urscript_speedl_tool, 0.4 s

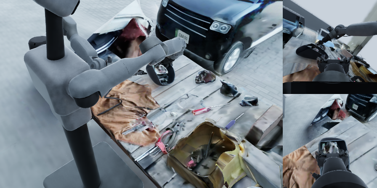R 132 928 1327, -26 84 47, 96 18 22, 85. L 17 832 1137, 97 21 11, 20 -46 -87, 89. Camera 1029, 0 66 75, 100 0 0

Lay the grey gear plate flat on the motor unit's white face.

speedl(in_tool([0.000, 0.000, 0.001, -0.01, 0.00, 0.00]), a=5) # right
rq_move(0) # right
speedl(in_tool([0.000, 0.000, 0.000, 0.00, 0.00, 0.00]), a=5) # left
rq_move(0) # left
